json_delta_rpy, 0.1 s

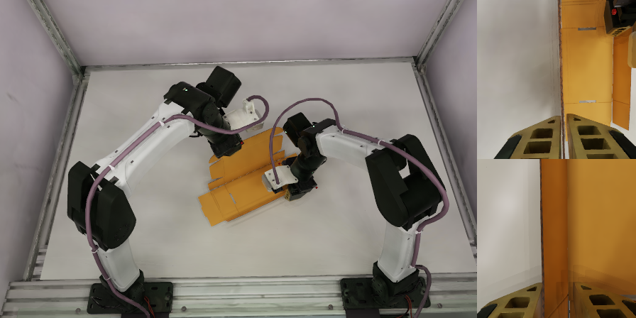R 261 -88 27, -20 36 -91, 90 43 -3, 19. L 318 50 180, 15 -30 -94, -90 -43 -1, 1. Camera -141 21 943, 49 2 -87, -1 -100 -3

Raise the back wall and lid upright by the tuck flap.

{"right": {"position": {"x": -0.3, "y": 0.0, "z": -1.1}, "rotation": {"roll": -0.2, "pitch": 0.3, "yaw": 0.0}, "grip": 0.13}, "left": {"grip": 0.00}}
